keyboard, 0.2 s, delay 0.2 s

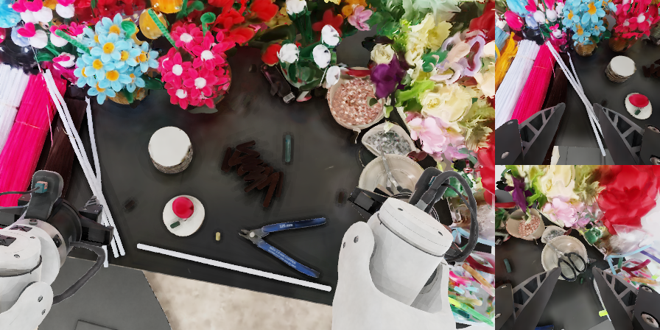R 207 959 187, 25 89 38, 84 -1 -54, 52. L -234 975 208, 10 84 54, 98 0 -18, 45. Camera 1059, 0 97 26, 100 0 0

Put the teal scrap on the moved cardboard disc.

R> f27 s3 i1 e6 l1 x33
